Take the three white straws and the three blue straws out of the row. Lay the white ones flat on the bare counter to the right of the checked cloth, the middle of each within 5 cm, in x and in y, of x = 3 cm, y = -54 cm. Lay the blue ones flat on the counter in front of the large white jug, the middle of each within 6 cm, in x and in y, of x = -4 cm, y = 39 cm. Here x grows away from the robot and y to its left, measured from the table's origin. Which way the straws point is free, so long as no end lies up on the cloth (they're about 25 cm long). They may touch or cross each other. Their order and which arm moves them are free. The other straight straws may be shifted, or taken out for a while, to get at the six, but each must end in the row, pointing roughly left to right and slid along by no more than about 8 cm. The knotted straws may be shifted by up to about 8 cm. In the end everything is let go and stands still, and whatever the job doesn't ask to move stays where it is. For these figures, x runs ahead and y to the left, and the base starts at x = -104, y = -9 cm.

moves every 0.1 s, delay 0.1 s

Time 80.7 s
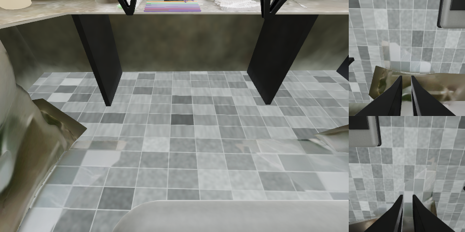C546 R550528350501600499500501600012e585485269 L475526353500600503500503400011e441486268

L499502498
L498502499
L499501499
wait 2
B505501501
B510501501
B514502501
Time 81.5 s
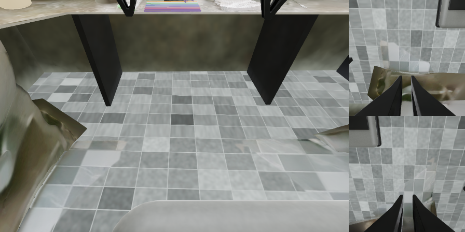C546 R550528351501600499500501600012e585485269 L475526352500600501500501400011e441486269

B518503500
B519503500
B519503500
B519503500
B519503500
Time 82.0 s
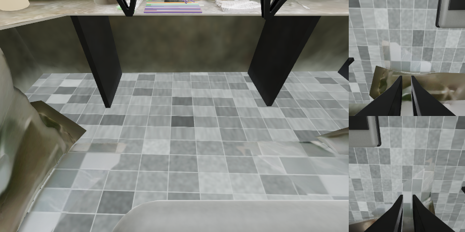C546 R551532353501600499500501600012e586489271 L476530354500600501501501400011e442490270

B519503500
B519503500
B519503500
B518503500
B518503500
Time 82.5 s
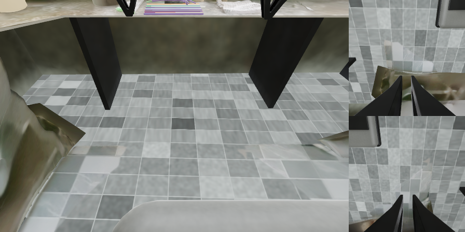C546 R550529356501600499499501600012e586487274 L475528356500600501502501400011e442487272

B518503500
B519503500
B519503500
B519503500
B519503500
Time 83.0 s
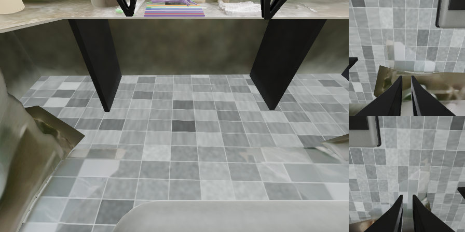C545 R550531356501600499499501600012e585488274 L474529357500600501501501400011e441489273

B519503500
B519503500
B519504500
B519504500
B519503500
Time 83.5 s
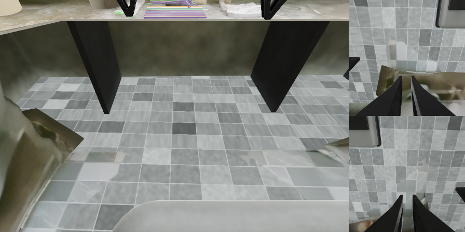C545 R553530359501600499499501600012e588488277 L477529360500600501501501400011e444488276

B519503500
B519503500
B519503500
B519503500
B519503500
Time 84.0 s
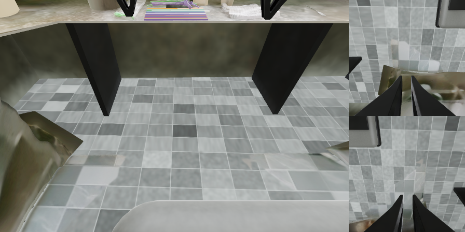C546 R549531356501600499500501600012e585488274 L474529357500600501501501400011e440489273

B519503500
B519503500
B518503500
B518503500
B518503500
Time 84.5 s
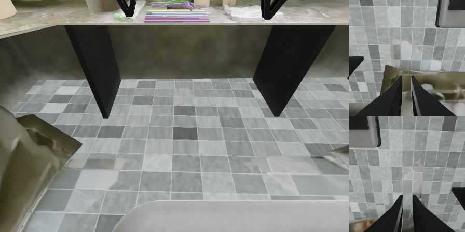C546 R551531356501600499500501600012e586489274 L476530357500600501501501400011e442489273

B519503500
B519503500
B519503500
B519503500
B519503500
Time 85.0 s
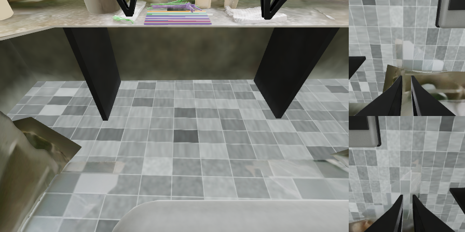C546 R550530355501600499499501600012e586488274 L475529356500600501501501400011e441488272

B519504500
B519504500
B519503500
B519503500
B519503500
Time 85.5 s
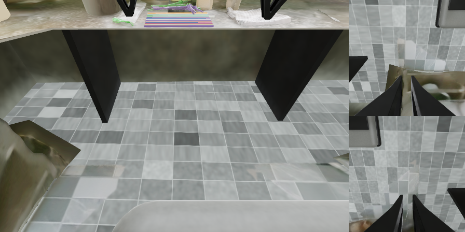C546 R555528357501600499499501600012e590486275 L479527358500600501501501400011e446487274

B519503500
B519503500
B519503500
B519503500
B519503500
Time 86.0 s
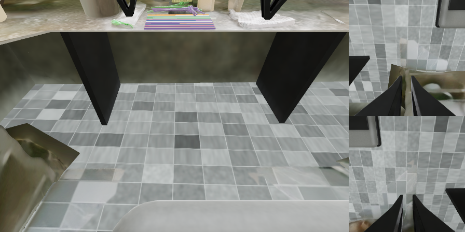C545 R552531359501600499499501600012e587489277 L476530359500600501502501400011e443489275

B519503500
B518503500
B518503500
B518503500
B519503500
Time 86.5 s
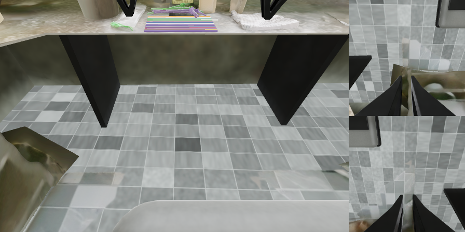C546 R551531355501600499499501600012e587489274 L476530356500600501501501400011e443489272

B519503500
B519503500
B519503500
B519503500
B519504500
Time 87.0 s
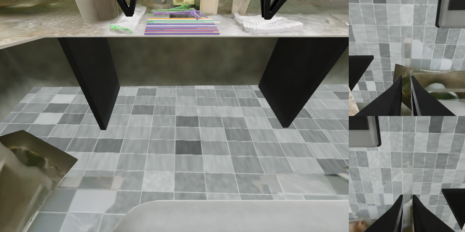C546 R548527355501600499499501600012e584485274 L473526356500600501501501400011e439485272

B519504500
B519503500
B519503500
B519503500
B519503500
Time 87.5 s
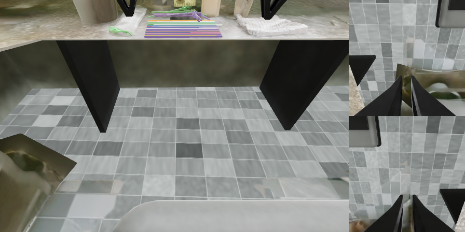C546 R551533359501600499499501600012e587491278 L475532360500600501502501400011e442491276

B519503500
B519503500
B519503500
B519503500
B518503500
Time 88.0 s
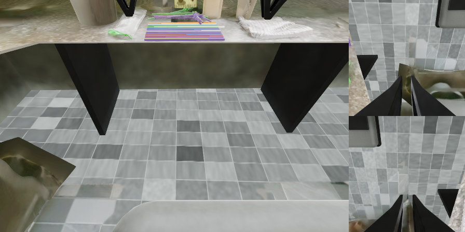C545 R549529358500600499499501600012e584487276 L473528358500600501501501400011e440487275

B518503500
B518503500
B519503500
B519503499
B519503500
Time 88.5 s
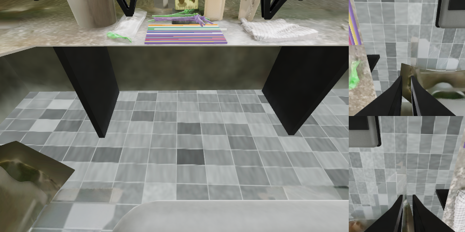C546 R553530356501600499499501600012e589487275 L477528357500600501502501400011e444488273

B519503500
B519503500
B519503500
B519503500
B519504500
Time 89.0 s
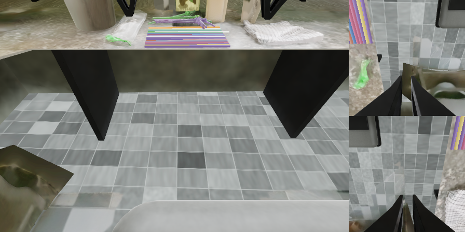C546 R556531356500600499500501600012e591489274 L481530357500600501501501400011e447489273

B519504500
B519504500
B519503500
B519503500
B519503500
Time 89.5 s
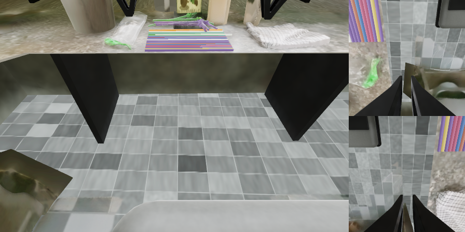C546 R550531355500600499499501600012e585488274 L475529356500600501501501400011e441489272

B519503500
B518503500
B518503500
B518503500
B519503500
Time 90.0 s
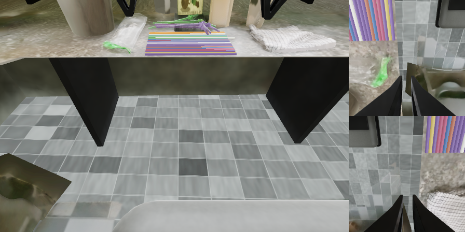C546 R547536353501600499499501600012e583493272 L471534354500600501502501400011e438494270

B519503500
B519503500
B519503500
B519503500
B519503500
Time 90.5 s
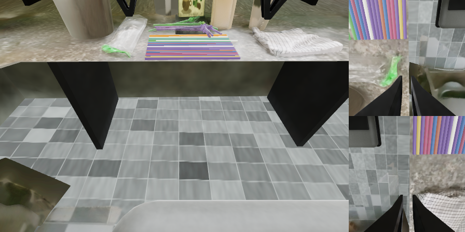C546 R549532357501600499498501600012e586490275 L474531356500600501503501400011e442490272

B519503500
B519503500
B519503500
B519503500
B519503500
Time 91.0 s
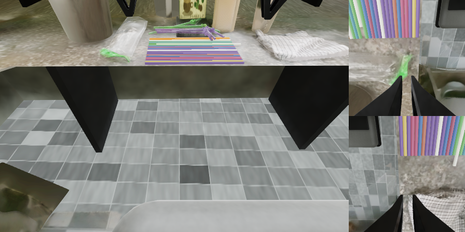C546 R549531358500600499499501600012e585489276 L473530358500600501502501400011e440489274

B519503500
B519503500
B514503500
B509502500
hold
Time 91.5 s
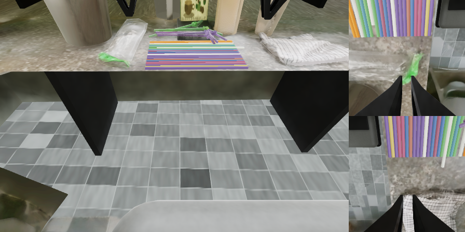C546 R551530354500600499500501600012e586488272 L475529355500600501501501400011e442488271

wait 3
L500503502
L500506503
L499512507
L499517510e508498503
L499525515501499501500e510500507
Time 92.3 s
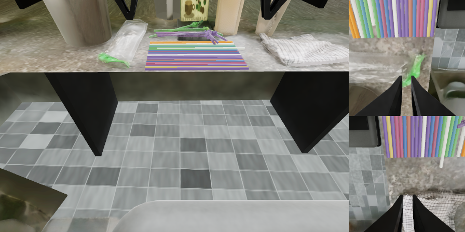C545 R549530359500600499500501600012e584487277 L473532361500600500501500400011e440489277

L501524516
L504512512
L501513509
L499516510
L500517510e507501506
